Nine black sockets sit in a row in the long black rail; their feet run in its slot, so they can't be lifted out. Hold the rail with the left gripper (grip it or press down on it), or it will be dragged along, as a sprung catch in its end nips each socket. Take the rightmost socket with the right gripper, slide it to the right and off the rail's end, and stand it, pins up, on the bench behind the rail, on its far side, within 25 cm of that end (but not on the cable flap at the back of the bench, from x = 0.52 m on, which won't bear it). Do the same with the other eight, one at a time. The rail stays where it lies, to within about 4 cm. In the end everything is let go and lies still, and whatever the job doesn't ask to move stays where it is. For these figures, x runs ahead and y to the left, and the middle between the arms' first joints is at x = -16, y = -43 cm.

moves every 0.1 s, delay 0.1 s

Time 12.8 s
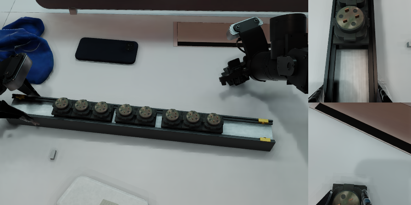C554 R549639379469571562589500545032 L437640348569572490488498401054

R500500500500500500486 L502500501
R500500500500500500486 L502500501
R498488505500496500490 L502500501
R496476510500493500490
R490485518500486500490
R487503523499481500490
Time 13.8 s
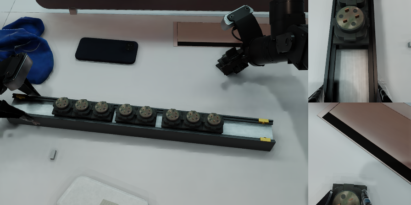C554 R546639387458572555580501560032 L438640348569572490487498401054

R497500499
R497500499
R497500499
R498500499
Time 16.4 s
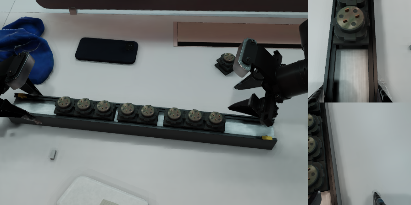C554 R541629345433572518528502596057 L438640349569572490488498401054

R466511477501487501500
R470509494501494501500
R480506501
R493505502
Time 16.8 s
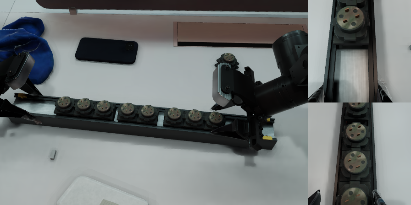C554 R530632337430571507511500599057 L438640349569572490488498401054

R499504501
R501503499
R501503499
R501503499
R501502499
R501502499
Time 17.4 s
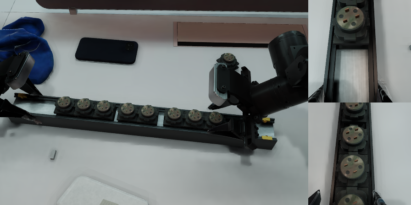C554 R529633337430571508511500599057 L438640349569572490488498401054

hold
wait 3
R502500503 L501500500
R504500506 L502500501
R503499506501500500460 L502500501
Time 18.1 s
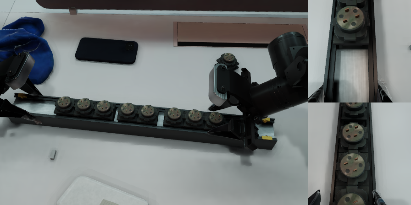C554 R530633337430571507512502599057 L438640349569572490488498401054

R502498503501500500460
R500498502501499500474
R499498501501499500485
R512498498502499500485
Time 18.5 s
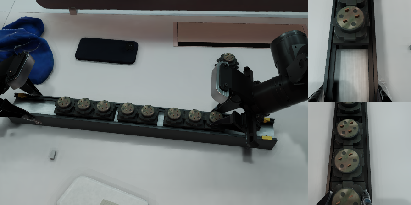C554 R531634338430571507513502599033 L438640349569572490488498401054

R525498496502499500485
R545498491 L501503500
R555498488 L501507500
R552498487 L500506499
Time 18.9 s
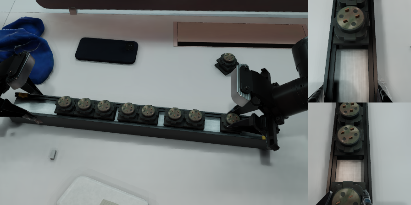C554 R542634337430571508513501599033 L439640349570571490488499401054

R544498487 L500506499
R539497488 L500503499
R539499488 L498501499
R547498491500501499490 L492501499499499503490
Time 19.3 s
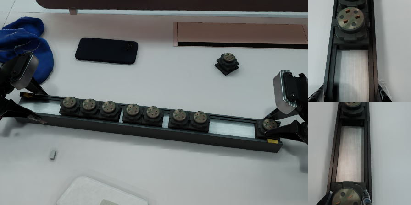C554 R558633333428569508512501599033 L443640349572569490486499401054

R552498493501502497490 L483500499500498505490
R536488514501511497490 L480500500500498505490
R512479534501518500490 L481501500500498505490
R478481548501522502490 L483501499500498505490
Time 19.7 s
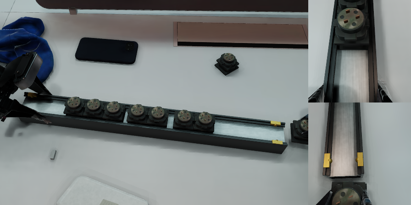C554 R574632335432572515521500598033 L443640349572568489486499401054

R459487550500525503490 L485501499499498505490
R448491552500525502490 L485500499499498505490
R449492553501526501490 L487500500499498505490
R452493553501528501490 L491501499499499504490
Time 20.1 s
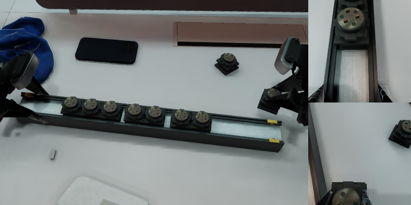C554 R559629352438572532547501588033 L442640349572569490487499401054

R452493553501528501490 L494501499499500503490
R455500552501526501490 L496501499
R458507548501523501490 L498501499
R474517534501516501490
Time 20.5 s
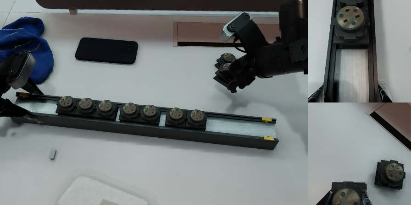C554 R539630370451573549571501570033 L439640349569571490488499401054

R486523522502509501490 L502500499
R497518513503504500490 L502500499
R501509509504502500490 L502500500
R501500506503501501490 L502500500
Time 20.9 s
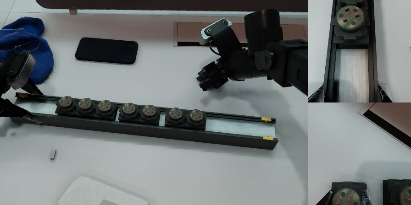C554 R533640376457573552578501562033 L439640349569572490488498401054

R500497505 L502500499
R500497504 L502500499
R500498503
R500497503
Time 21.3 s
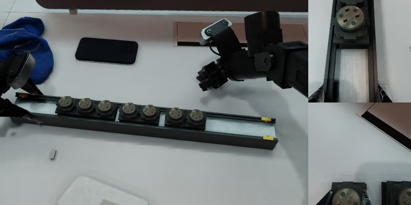C554 R534640377457573553578501562033 L439640349569572490488498401054

R500497503
R500497503
R500498502
R500498502
R500498501
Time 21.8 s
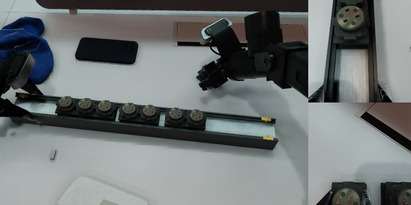C554 R534640377457572554579501562033 L439640349569571490488498401054

hold
hold
R500499500501500500518 L501500500
R500499500501500500517 L502500501
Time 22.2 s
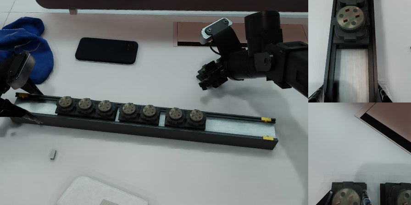C554 R534640378457572554579501562035 L439640349570571490488498401054

R500500500500500499512 L502500501
L502500501
R502488497 L502500501
R503477495
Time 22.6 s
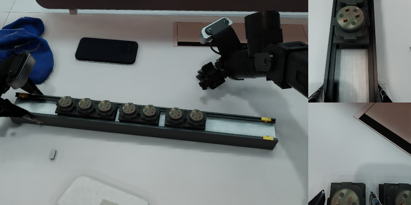C554 R534640378457572554579501561049 L439640349569571490488498401054

R503466481501492500500 L502500501
R503462469501484500500 L502500501
R499479456500475501505
R496498449499470500505
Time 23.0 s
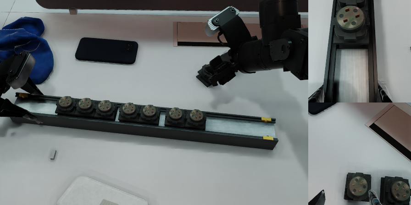C554 R535627370450571550571500571050 L439640349569571490488498401054

R493507445498467500505
R492504445499466500500
R489502447501466501500
R486505448501467501500
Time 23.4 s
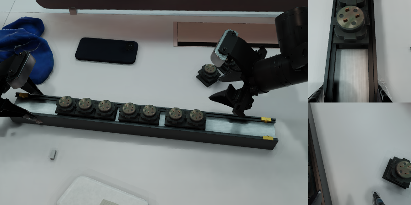C554 R533628352436572526539501592055 L439640349569571490488498401054

R476510464500477501500
R466513479499486501500
R470511492499493502500
R480511497499497502500
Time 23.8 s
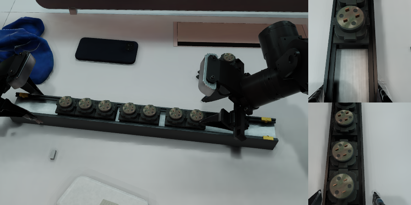C554 R524631340431572510513499599055 L439640349569571490488498401054

R492507499
R497504499
R498503497
R498503497
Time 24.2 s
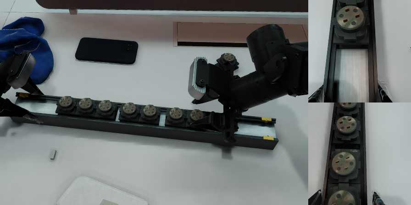C554 R521632341430571510512499599055 L439640349569571490488498401054

R498502497
R499501497
R499501498
hold
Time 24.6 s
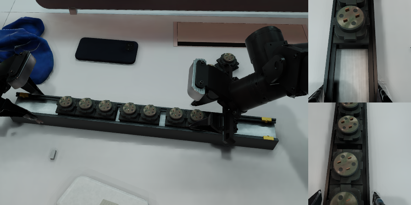C554 R521633340430571508512500599055 L439640349569571490488498401054

hold
hold
R501500500500500500462 L501500500
R502500499500500500462 L502500501
R502500500500500500476 L502500501
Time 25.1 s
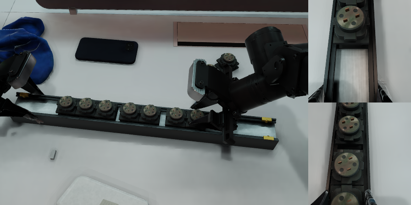C554 R520633340429570508512501599037 L439640349569571490488498401054

R502500500500500499486
R515500498500500499486
R528500495500500499486
R549501491
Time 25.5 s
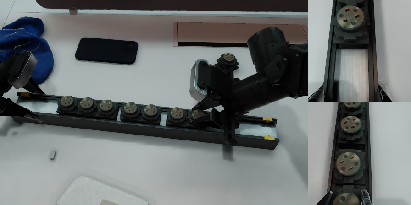C554 R523633339429570507511501599032 L440640349569571490487499401054

R562501487
R563500486 L499503499
R558500486 L499507499
R550500487 L499506500
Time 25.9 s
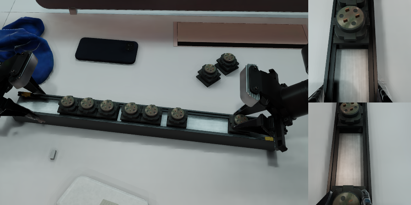C554 R545633336429570509514501599032 L440640349570571490487499401054

R545499488 L498506500
R543500488 L498502500
R545501488 L495499500
R551498496500503496490 L489500500500498504490
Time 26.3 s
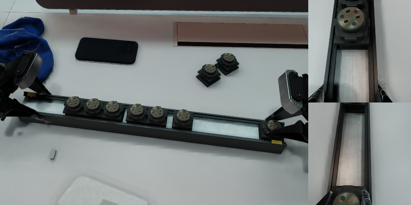C554 R559633333427567508512501599032 L444640349572569489486499401054

R553495503501506495490 L481500501501498505490
R532488526501514496490 L480500501501498505490
R508480546501521499490 L483500500501499505490
R490485562500527500490 L485501500501499505490
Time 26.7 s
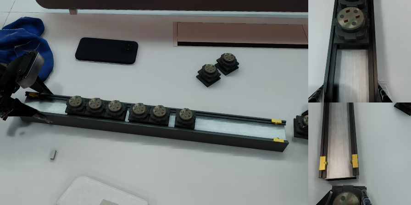C554 R575630338432571517525500597032 L444640349572569489487498401054

R486493569499530501490 L485501500501499504490
R486497573499531501490 L486500500500499504490
R489497574499532500490 L489501500500499504490
R491502571500531499490 L495501500
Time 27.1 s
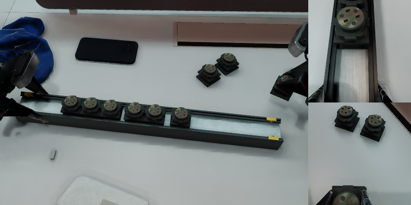C554 R568628363441571538556502583032 L441640349571570490488499401054

R491508568501529499490
R496518547501519499490
R501524529501511500490
R505519515501505499490
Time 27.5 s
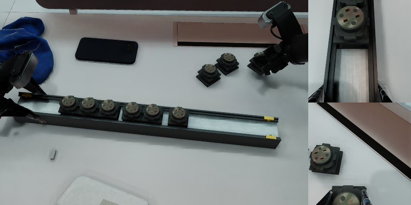C554 R563635383453572552576503565032 L440640349570571490488498401054

R506511510503503498490
R505500507504502498490
R505499504502502498490
R505499502
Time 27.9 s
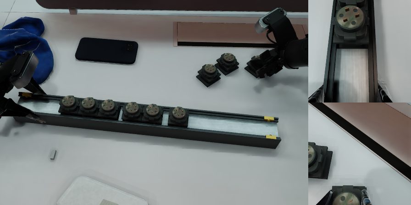C554 R563640386454571554577502563032 L440640349570571490488498401054

R505500502
R505499502
R505499502
R504500502
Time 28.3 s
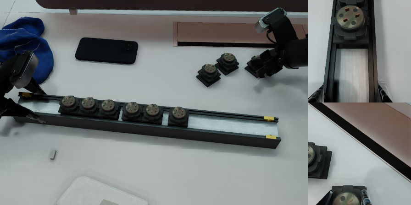C554 R564640386455571554578502563032 L440640349569571490488498401054

R503500501
R502499501
hold
R501500501501500500518
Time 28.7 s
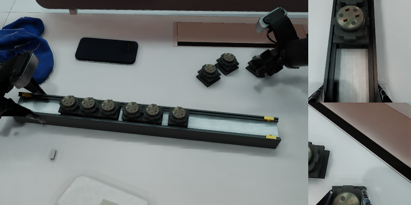C554 R564640386456572554578501562032 L440640349569571490488498401054

R500500500501500500518 L500500501
R500499500501500500512 L501500501
R499497501 L501500500
R501484499
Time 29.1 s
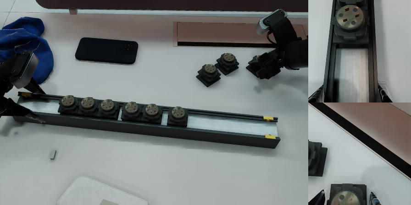C554 R565641386457572554579501561049 L440640349569572491488499401054

R502472496
R491463482501493501500
R478461469501486501500
R462478456500479501500
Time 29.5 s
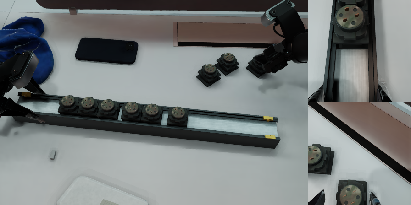C554 R564631382455572553577500564049 L440640349569572491488499401054

R450495450499474501500
R445503448499472501506
R447502449500472501506
R449499449501473501505
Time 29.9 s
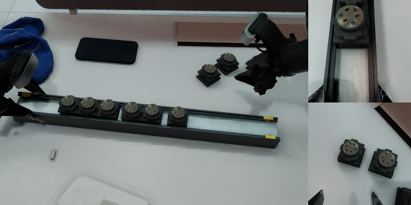C554 R547628364441572536554502584053 L440640349569572491488499401054

R449499449501473501500
R448501451501474501500
R448503454500475501500
R452508470500484501500
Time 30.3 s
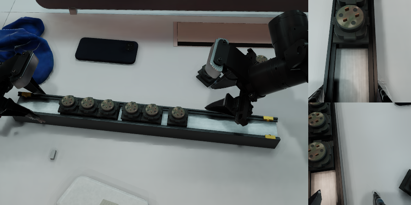C554 R527629346432572516524501597056 L440640349569572491488499401054

R456512485499491502500
R469510497500497502500
R480510501
R491506501
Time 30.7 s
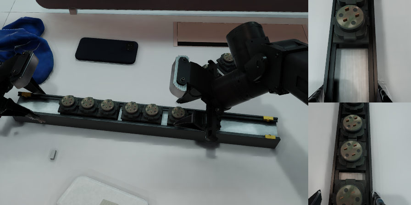C554 R512632341430571508511500599056 L440640349569572491488499401054

R498505500
R499503498
R499503498
R499503498
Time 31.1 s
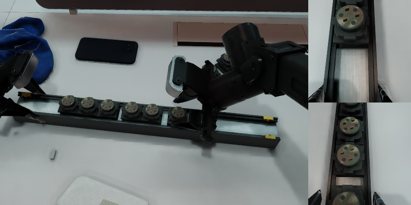C554 R511632341430571509512500599056 L440640349569572491488499401054

R499503498
R499503498
R499502498
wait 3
R501501500499500500461
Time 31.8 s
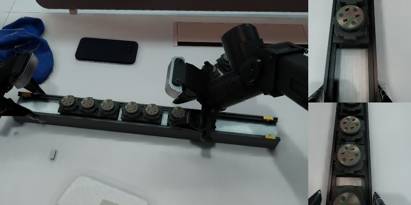C554 R511633341430571509512500599056 L440640349569572491488499401054

R502501501500500500461 L500500501
R502499502500500500476
R501499501500499500485
R514499498500499500485
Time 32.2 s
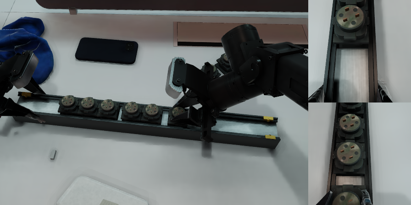C554 R511633341430571508513501599033 L440640349569572491488498401054

R527499496501500500485
R548499491
R560499488
R565499486 L500501501
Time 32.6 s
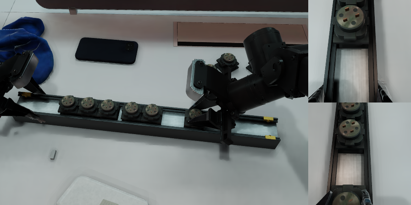C554 R523633340430570509513501599033 L440640349569572490488498401054

R563499485 L500502501
R556499485 L500504501
R550498485 L500506500
R545498487 L500506500
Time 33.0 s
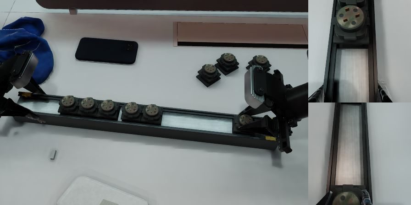C554 R547634336430571510514500599033 L440640349570571491488499401054

R541498487 L499506501
R539499487 L499502501
R546500487 L496499501
R550496497499504497490 L489500501500499504490
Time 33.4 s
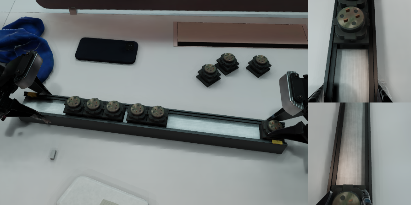C554 R560633333427568509512500599033 L444640349572569489486499401054

R547490506499507497490 L486500501500499504490
R511484524500514499490 L488500501501499504490
R481481536500521501490 L491500499501500503490
R454485541501523501490 L492500499501500503490
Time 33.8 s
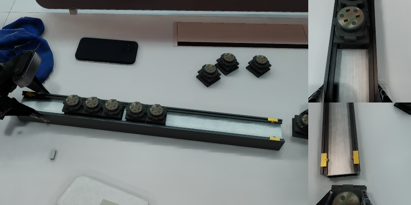C554 R573631337432572517525501597033 L442640350571569490488498401054

R445489540501524501490 L493500499501500503490
R443494539501525501490 L493500499500500503490
R444494539501526501490 L494500499
R446492540502526500490 L495500499
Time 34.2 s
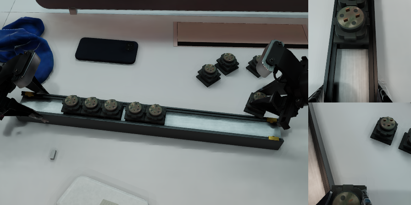C554 R550630350439572534550502586033 L441640350571570490488499401054

R445491540502526500490 L498500500
R449499539502524501490
R453508537502522501490
R471517526501515500490
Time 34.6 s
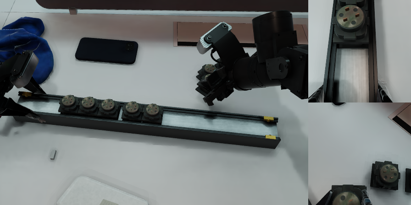C554 R528631363452573549572501570033 L440640350569571490488498401054

R486521518502508500490
R498516512503504500490
R502509510504503500490
R502500507504502501490
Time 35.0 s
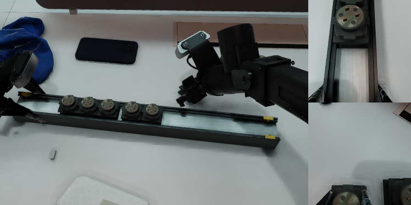C554 R521640367457573552578501563033 L440640350569572490488498401054

R502498505
R502498504
R502498503
R502498503
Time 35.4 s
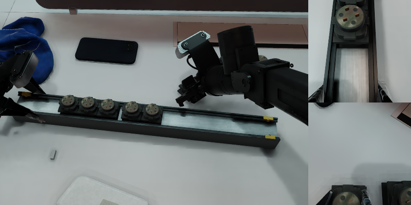C554 R521640368456572554578501562033 L440640350569572490488498401054

R502498503
R501498503
R500498502
R500498501
hold
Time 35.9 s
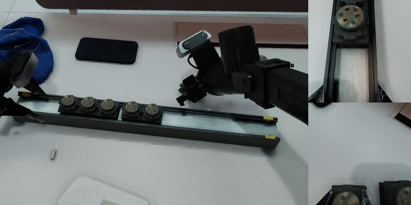C554 R522640368457572555579500562033 L440640350569572490488498401054

R500499501500500500517
R500499501500500500517 L501500501
R500499500500500500513
hold
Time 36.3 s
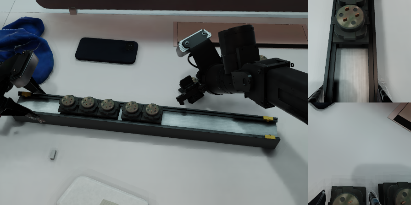C554 R522639369457571555579500562048 L440640350569572490488498401054

R502486497
R504471494
R497464481501487500500
R489465469501475500500
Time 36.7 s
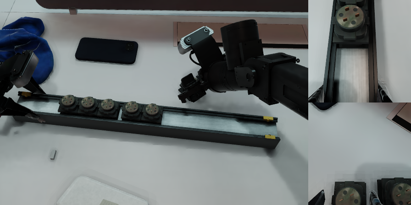C554 R522634367456572554578500563049 L440640350569572490488498401054

R481484459500466500505
R477496456499463500505
R475502457500462500506
R473502458500461500500
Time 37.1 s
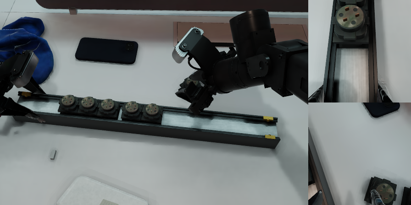C554 R516628354439572533548501588054 L440640350569572490488498401054

R464510467500469500500
R457516475499477501500
R463514486499487501500
R475509494499494501500
